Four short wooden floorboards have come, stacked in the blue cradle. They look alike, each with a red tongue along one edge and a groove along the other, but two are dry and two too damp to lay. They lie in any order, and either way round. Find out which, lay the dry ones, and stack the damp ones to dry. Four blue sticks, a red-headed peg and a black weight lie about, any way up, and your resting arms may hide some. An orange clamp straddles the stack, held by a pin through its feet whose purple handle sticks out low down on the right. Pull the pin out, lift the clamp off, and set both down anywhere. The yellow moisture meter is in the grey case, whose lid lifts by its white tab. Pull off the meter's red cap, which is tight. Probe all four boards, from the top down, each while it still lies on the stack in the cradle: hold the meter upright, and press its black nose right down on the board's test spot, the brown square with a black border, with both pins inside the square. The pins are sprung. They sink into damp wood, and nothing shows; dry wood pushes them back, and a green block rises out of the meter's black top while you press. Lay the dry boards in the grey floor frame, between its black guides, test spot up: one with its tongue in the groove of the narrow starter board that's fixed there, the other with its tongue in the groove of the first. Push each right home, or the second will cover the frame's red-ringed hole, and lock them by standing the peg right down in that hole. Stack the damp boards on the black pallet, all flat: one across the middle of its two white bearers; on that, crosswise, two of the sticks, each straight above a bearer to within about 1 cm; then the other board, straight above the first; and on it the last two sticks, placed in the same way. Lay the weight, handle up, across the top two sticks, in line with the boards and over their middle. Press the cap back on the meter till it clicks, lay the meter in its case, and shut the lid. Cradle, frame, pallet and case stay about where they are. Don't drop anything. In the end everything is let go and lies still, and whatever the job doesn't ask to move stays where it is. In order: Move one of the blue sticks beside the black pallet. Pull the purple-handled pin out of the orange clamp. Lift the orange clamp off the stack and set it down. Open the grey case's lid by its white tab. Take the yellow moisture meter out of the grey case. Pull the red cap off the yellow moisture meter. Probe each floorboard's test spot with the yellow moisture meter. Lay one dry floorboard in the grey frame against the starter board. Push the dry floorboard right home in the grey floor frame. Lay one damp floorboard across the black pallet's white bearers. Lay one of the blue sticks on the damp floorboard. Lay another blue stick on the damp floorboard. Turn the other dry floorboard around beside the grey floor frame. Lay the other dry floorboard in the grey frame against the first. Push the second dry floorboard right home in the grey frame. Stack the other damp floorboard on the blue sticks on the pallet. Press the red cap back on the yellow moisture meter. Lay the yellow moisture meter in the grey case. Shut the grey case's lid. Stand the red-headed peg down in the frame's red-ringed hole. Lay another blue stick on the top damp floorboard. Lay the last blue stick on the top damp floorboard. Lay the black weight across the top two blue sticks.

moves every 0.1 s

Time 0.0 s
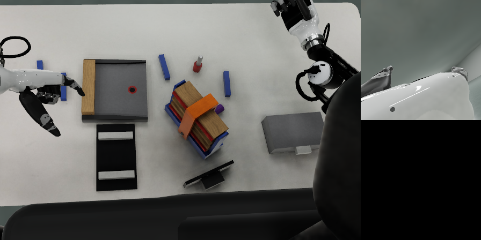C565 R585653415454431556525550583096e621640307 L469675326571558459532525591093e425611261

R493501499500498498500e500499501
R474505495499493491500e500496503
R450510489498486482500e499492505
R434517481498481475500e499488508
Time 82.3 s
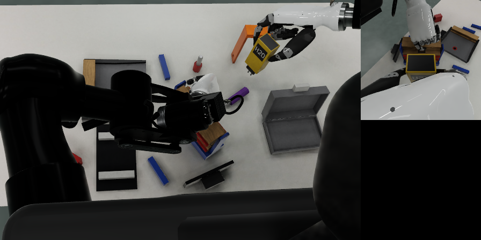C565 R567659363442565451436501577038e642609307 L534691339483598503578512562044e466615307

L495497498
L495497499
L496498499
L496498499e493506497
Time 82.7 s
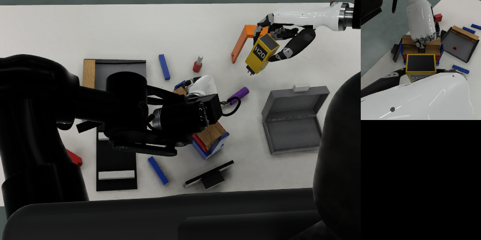C565 R567659363442565451436501577038e642609307 L532691338483599503578511562044e464615307

L496498499e493507497
L496500498
L497499499
L497498500
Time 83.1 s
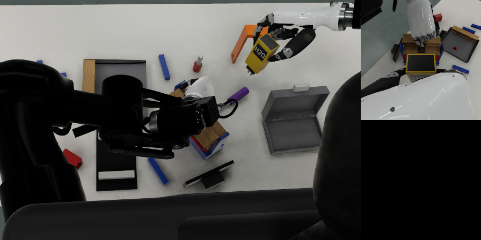C565 R567659363442565451436501577038e642609307 L531691337483599503578512562044e462616306

L497497500
L496497500
L496498500
L496498500
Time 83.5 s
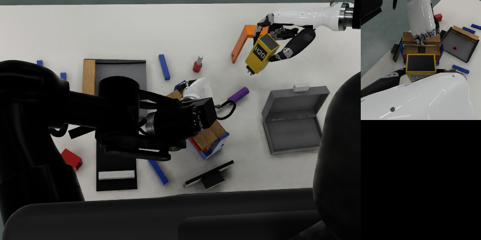C565 R567659363442565451436501577038e642609307 L530691336483599503578512562044e461616305

L496498500
L497498500e495505497
L498498501e496506498
hold
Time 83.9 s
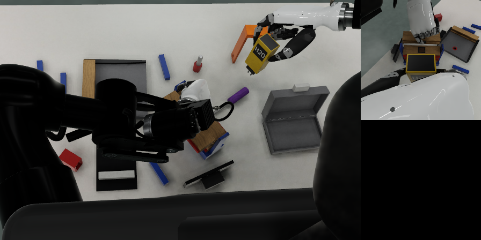C565 R567659363442565451436501577038e642609307 L529691335483598503578512562044e459617304

L500499502
L500498503
L500498502
L500498502
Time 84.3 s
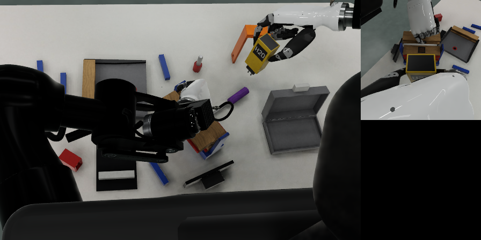C565 R567659363442565451436501577038e642609307 L529691335483599503578511562044e459618304

L500499502
hold
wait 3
L495498503500502500490
L490496506499504501490
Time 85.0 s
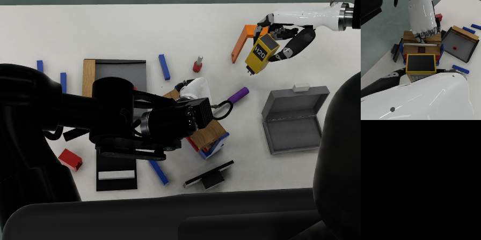C565 R567659363442565451436501577038e642609307 L528690336483599503579511560044e458616304

L490497505
L490497507500502501490
L489498506499505501490
L486495509499504502490
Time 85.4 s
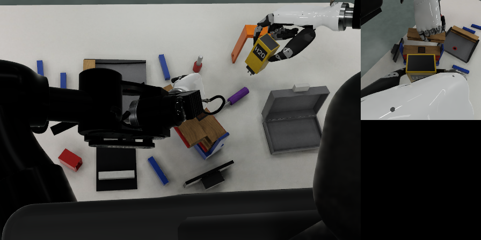C565 R567659363442565451436501577038e642609307 L525689338482598503582513556044e455612303

L489496507500503501490
L490497507500503501490
L488499507499504501490
L487498510499505501490
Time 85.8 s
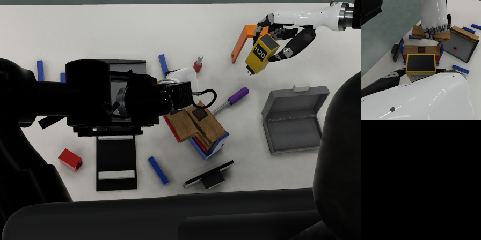C565 R567659363442565451436501577038e642609307 L520688341481598503586515549044e452608301

L489499507499503501490
L490500508500503501490
L490503509500505501490
L488502511500504501490
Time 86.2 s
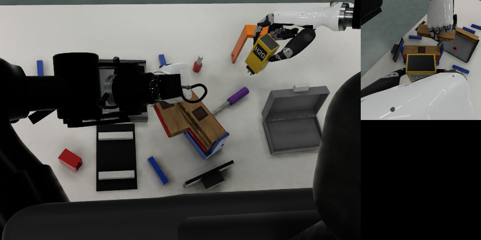C565 R567659363442565451436501577038e642609307 L516688344480598504589516544044e451605300

L491501507500503501490
L492503507500503501490
L491505508499504500490
L489506510499505500490
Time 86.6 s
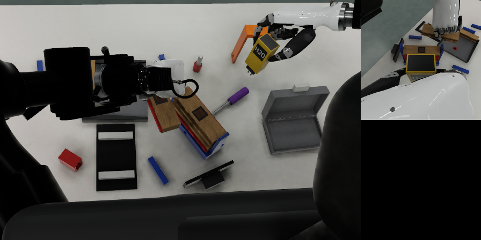C565 R567659363442565451436501577038e642609307 L513690348480598505591517538044e450605299

L491504508500503501490
L492505507500503501490
L493507508500505500490
L492508509499504500490
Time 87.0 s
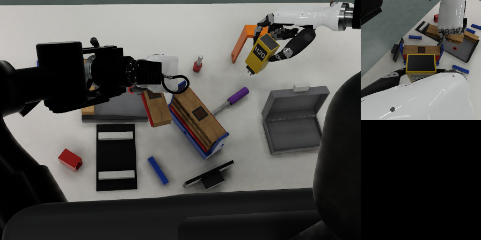C565 R567659363442565451436501577038e642609307 L509691352480598507593517533044e450605299

L494507505499503500490
L495508506500503500490
L494510507500504500490e507497505
L493511507499504501490e509496506
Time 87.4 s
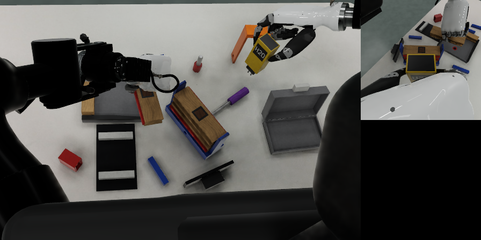C565 R567659363442565451436501577038e642609307 L506695354480598507594517528044e451605300

L499503509501504500490
L498506507500504500490
L495510507499504500490
L494512508500504500490
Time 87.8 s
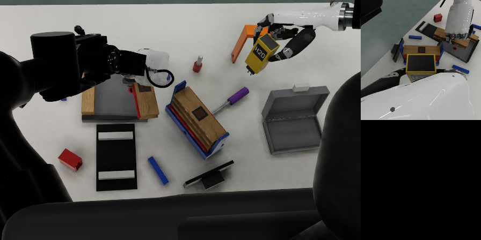C565 R567659363442565451436501577038e642609307 L504697359481598509596516522044e453606301

L496510505500503500490e509500505
L497510503499503500490e510498506
L501505509501504500490
L498507507500503500490
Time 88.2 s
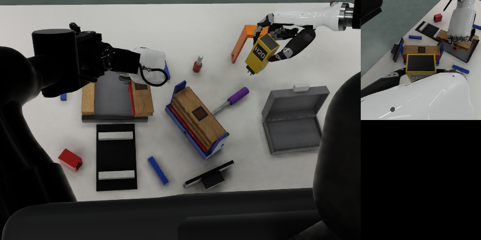C565 R567659363442565451436501577038e642609307 L503700361482598511597516519044e455607303

L497509504499503500490
L498508502
L499508502500502500490
L499507502e509501505
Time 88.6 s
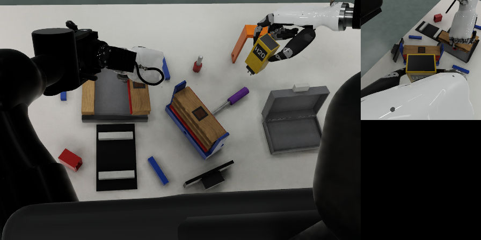C565 R567659363442565451436501577038e642609307 L501703363482598511597516515044e457609304

L498507502499502500490e510500505
L502502506501503500490
L500504504
L499506501499502500490
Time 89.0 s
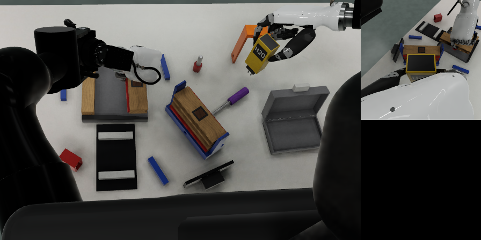C565 R567659363442565451436501577038e642609307 L500704365482598512598516513044e459610305

L499506501
L500505501
L501505500500501499490
L501504501
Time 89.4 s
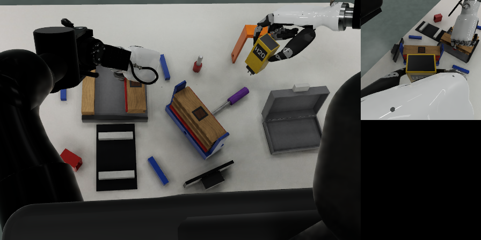C565 R567659363442565451436501577038e642609307 L500705366483598512598516511044e460612305

L500504501500502500490
L501504501
L500505501
L500505501
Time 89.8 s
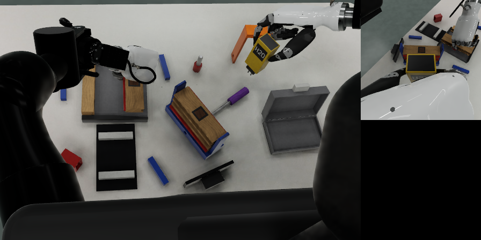C565 R567659363442565451436501577038e642609307 L499707367483598513598516510044e461613305

L501504501499502500490
L501504501
L501504501
L502503500
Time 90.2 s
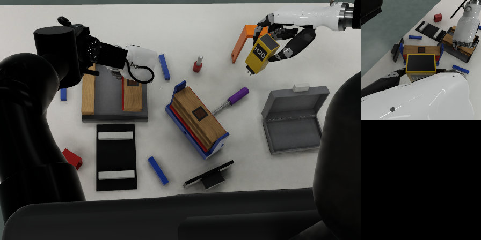C565 R567659363442565451436501577039e642609307 L498708368483598513598516508044e462615306

L503501499
L503501499
L502501499
L502501499
L502501499
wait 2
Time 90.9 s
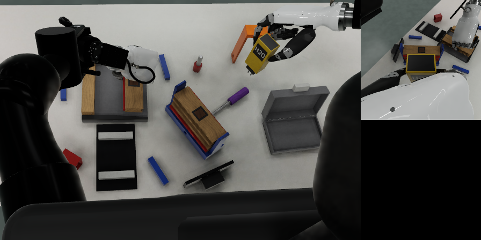C565 R567659363442565451436501577039e642609307 L499708368483598512598516508044e462616306

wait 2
L500503500500500498490
L499506500499500496490
L498511499499500497490
L499514499499500498490
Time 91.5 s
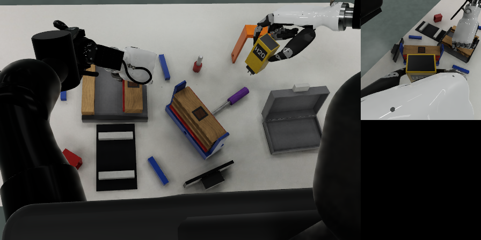C565 R567659363442565451436501577039e642609307 L498710368487598512599512508044e462619306

L500511499
L500507499
L501502499500500500536
L500501499500500500536
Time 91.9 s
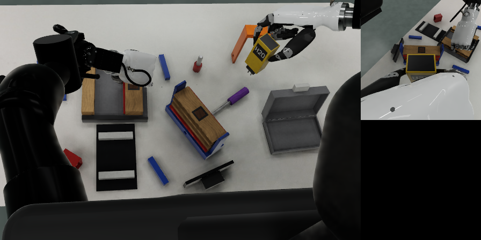C565 R567659363442565451436501577039e642609307 L499713368488599511599511508055e463622306

L499501499500500500525
L498500500500500500506
hold
hold
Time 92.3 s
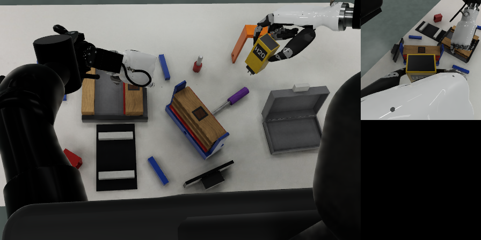C565 R567659363442565451436501577039e642609307 L499713368489599511599511508069e463621306

hold
L500497497499497504500
L502494494498494508500
L505488494497493510500
L505486494497491511500
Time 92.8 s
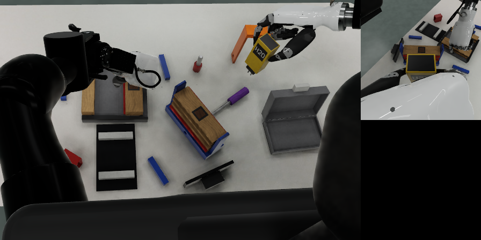C565 R567659363442565451436501577039e642609307 L499712365478597506597521515069e463616306

L505488496498493508500
L507492498497491502500
L506496499496485499500
L507498499496483497500
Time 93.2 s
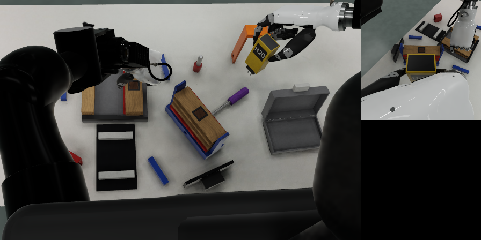C565 R567659363442565451436501577039e642609307 L500708364472596496591528531069e465611307

L507499499496483496500
L505501499496483496500
L505502499496484496500
L506501499496483496500
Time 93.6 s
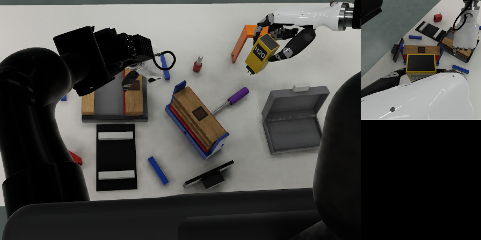C565 R567659363442565451436501577039e642609307 L502708364480597485582525552069e465613307

L505501500496483496500
L505501499497483496500
L505501499497482496500
L506502498497483495500
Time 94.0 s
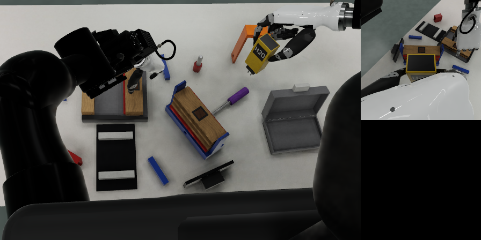C565 R567659363442565451436501577039e642609307 L505708364494597476565523573069e465615307

L504502500498483496500
L504502499498483496500
L505502499498482495500
L504502499498482496500
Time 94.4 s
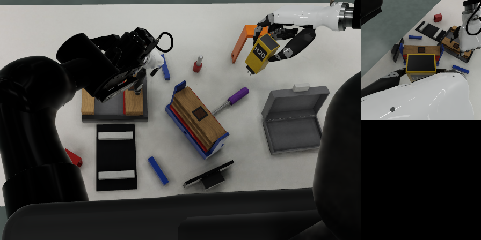C565 R567659363442565451436501577039e642609307 L507708365507596473545521587069e464618306

L504502499498483496500
L506502499499483496500
L506503498499483496500
L507503498499483495500
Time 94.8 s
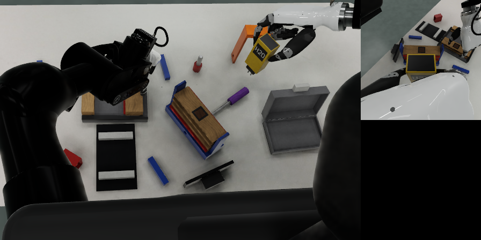C565 R567659363442565451436501577039e642609307 L509708366520595476521520596069e464621306

L507503499499483495500
L507503498499483496500
L507503498499483496500
L507506498503485496500
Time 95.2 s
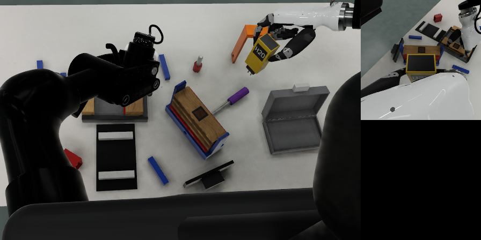C565 R567659363442565451436501577039e642609307 L510708367532594484497518598069e464624305

L505508498507487497500
L503512494511494498500e496504497
L499514494515500501500e501492503
L494505498510501501500
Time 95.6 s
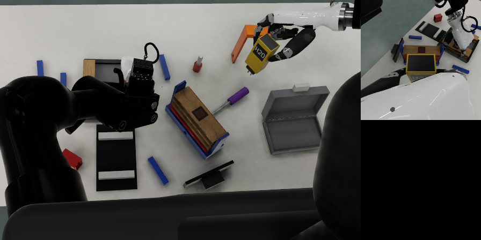C565 R567659363442565451436501577039e642609307 L510714365533594502489502599069e463625304

L496495502504501499500
L489497501
L487499499
L486500499e497488501
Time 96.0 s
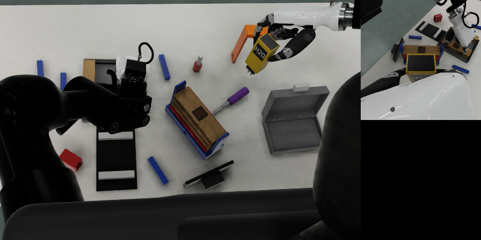C565 R567659363442565451436501577039e642609307 L506713365534594503490500599069e461623304

L485500499e497486502
L487494503
L491497501
L489499500
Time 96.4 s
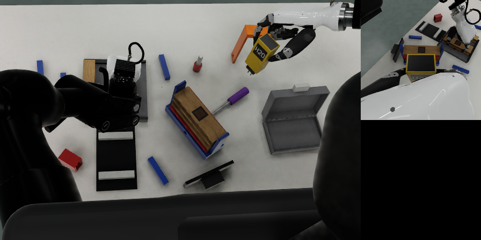C565 R567659363442565451436501577039e642609307 L501713365534594504490500599069e459620304

L489499499
L487500499e499490501
L488500500e501489502
L496495503
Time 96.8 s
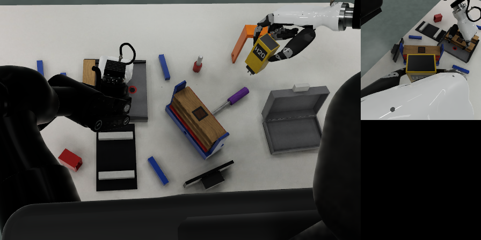C565 R567659363442565451436501577039e642609307 L497713364534594503490500599069e458617304

L496497501
L493499499
L492500500
L492500500e502493502
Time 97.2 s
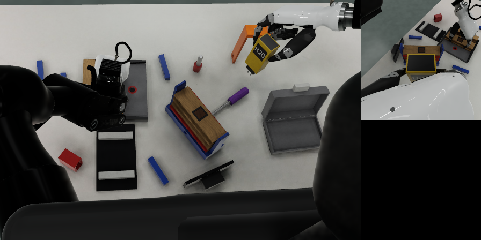C565 R567659363442565451436501577039e642609307 L494713364534594503490500599069e457616303

L493500500e503492502
L498496502
L498498501
L497500500
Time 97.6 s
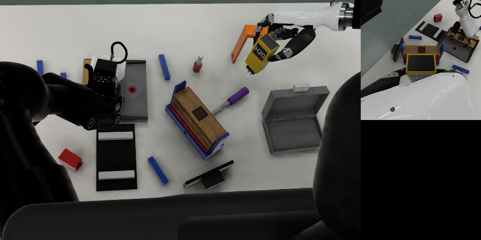C565 R567659363442565451436501577039e642609307 L492713364534594504490500599069e457615303

L496500500
L496500500
L495500500e504493502
L495500499e504493503
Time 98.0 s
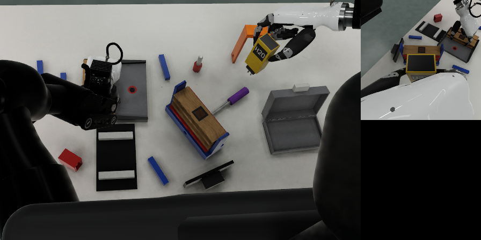C565 R567659363442565451436501577039e642609307 L490713363534594503489500599069e457613304

L499496502
L499498501
L496500500
L496500500
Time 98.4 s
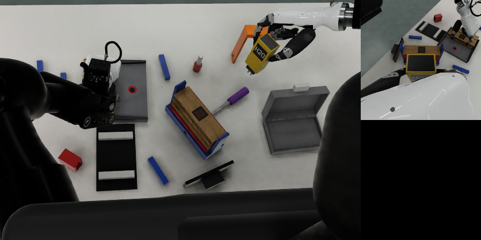C565 R567659363442565451436501577039e642609307 L489712364534594504490500599069e457612304

L495500500
L495500499
L496500499e504495502
Le505495503
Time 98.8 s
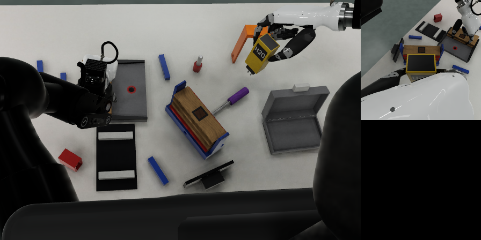C565 R567659363442565451436501577039e642609307 L487712364534594504490500599069e457612304

hold
L502500501
hold
hold
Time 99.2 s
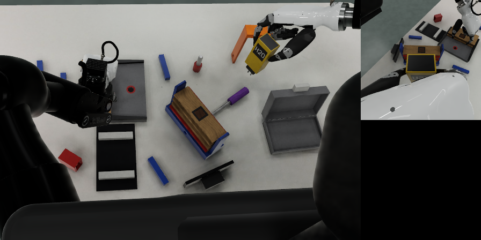C565 R567659363442565451436501577039e642609307 L488712364534594504490500599070e458611304

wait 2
L504499500
L507498501
L507498501
L505493501
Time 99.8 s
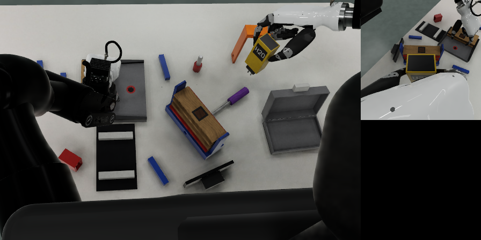C565 R567659363442565451436501577039e642609307 L490712364534594503490500599070e459611304

L504488500
L503484501
L501488502e504487502
L500488502e505486502
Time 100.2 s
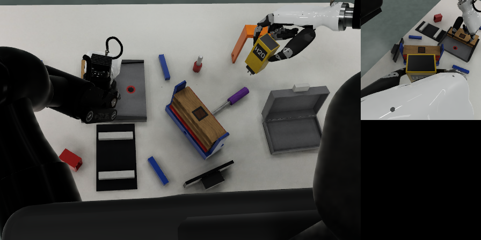C565 R567659363442565451436501577039e642609307 L490707363534594503489500599070e459607305

L504485502
L503490502
L499496501
hold
